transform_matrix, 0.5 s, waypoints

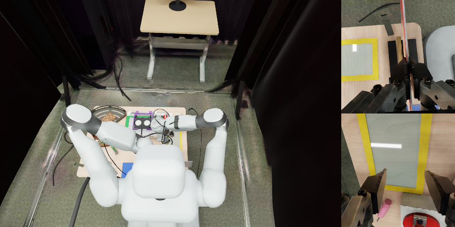R 442 -28 93, 20 -20 -96, 2 98 -20, 49. L 224 -39 195, 0 -45 -89, -100 -3 2, 3. Camera -104 -27 1366, 51 0 -86, 3 -100 2
right matrix: -0.980 0.017 0.200 0.442 -0.024 0.980 -0.200 -0.028 -0.199 -0.200 -0.959 0.093; gripper: 0.049
left matrix: 0.031 -1.000 -0.002 0.224 -0.893 -0.026 -0.449 -0.039 0.449 0.016 -0.893 0.195; gripper: 0.003

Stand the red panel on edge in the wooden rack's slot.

right matrix: -0.984 -0.019 0.178 0.427 -0.055 0.978 -0.201 -0.018 -0.171 -0.208 -0.963 0.096; gripper: 0.050
left matrix: 0.035 -0.999 0.010 0.223 -0.913 -0.036 -0.406 -0.041 0.407 0.005 -0.914 0.190; gripper: 0.000
